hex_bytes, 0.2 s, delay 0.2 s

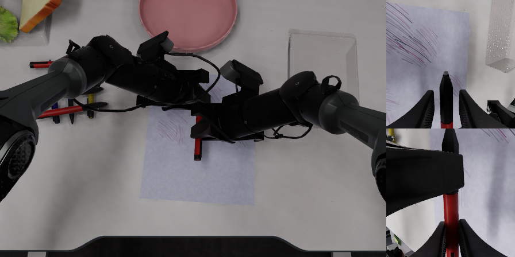R 16 801 318, -69 72 4, 72 69 -3, 12. L 13 799 379, 70 72 3, 72 -69 -4, 24. Camera 864, 0 93 37, 100 0 0

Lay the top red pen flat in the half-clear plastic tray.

80D7EE7D17FD7FC7F8FFF8137E668D8248317D4BFA
